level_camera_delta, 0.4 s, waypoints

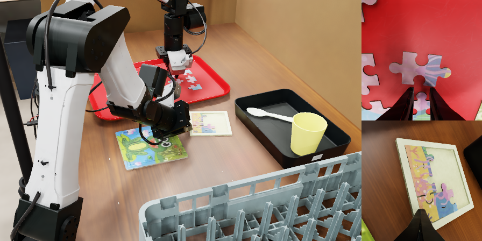R 21 552 753, 59 63 51, 80 -56 -23, 0. L -24 553 1038, -1 100 -1, -96 -1 -28, 17. Camera 570, 0 58 82, 100 0 0

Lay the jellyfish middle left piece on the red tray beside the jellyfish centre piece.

R499505500497500501500 L510450506509500488501
